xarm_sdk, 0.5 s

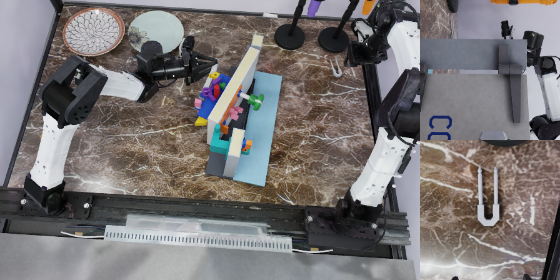R 482 -451 108, 25 5 -97, 17 -99 0, 42. L 417 -16 141, 23 -97 -1, 3 0 100, 18. Camera -156 -26 926, 39 1 -92, 6 -100 2
right.set_servo_cartesian([481.5, -451.5, 108.2, -179.8, -15.0, 9.7])
right.set_gripper_position(382)
left.set_servo_cartesian([417.3, -16.4, 141.4, 90.3, 1.7, 13.3])
left.set_gripper_position(161)

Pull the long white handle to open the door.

left.set_servo_cartesian([420.1, -26.5, 140.3, 91.2, 1.9, 2.2])
left.set_gripper_position(27)
